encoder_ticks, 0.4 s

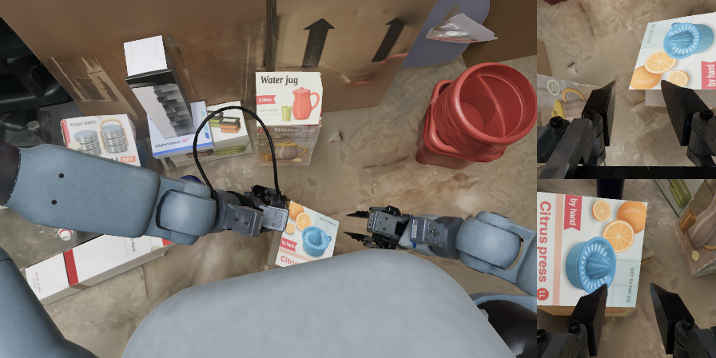R joints -132 17 43 125 18 -3 -15, 223 -201 247, 37 56 -74, 90 -40 14, 36. L joints 142 65 -67 -122 -47 13 -7, 279 -68 284, 8 -59 -81, -86 38 -35, 37. Camera 95 7 1180, 27 -6 -96, -21 -98 0
544,2237,2542,3469,2256,2010,1877,36,3667,2793,1288,664,1508,2201,1963,37

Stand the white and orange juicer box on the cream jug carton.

609,2294,2354,3434,2162,2023,1965,36,3788,2811,1328,711,1611,2178,1915,36
